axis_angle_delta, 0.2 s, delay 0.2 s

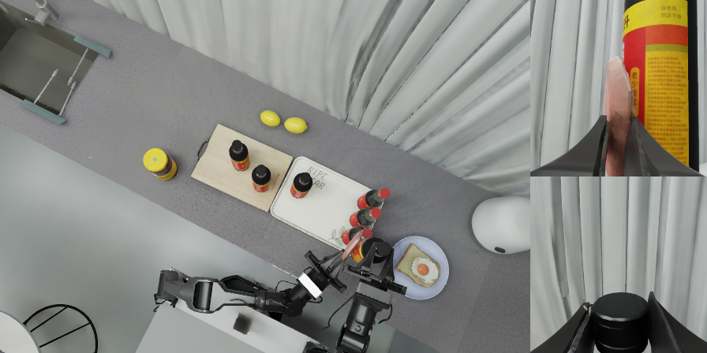R 361 -220 525, 100 7 6, 7 -100 2, 30. L 328 -174 340, 85 -30 44, -34 -94 1, 10. Camera 228 19 1418, 19 9 -98, 43 -90 0

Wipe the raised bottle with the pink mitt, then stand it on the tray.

right position: -0.3 0.1 -0.7; rotation: 0.89 -0.31 0.35 1.4; gripper: 0.0
left position: -0.5 -0.7 6.6; rotation: 0.33 -0.94 0.10 16.8; gripper: 0.0
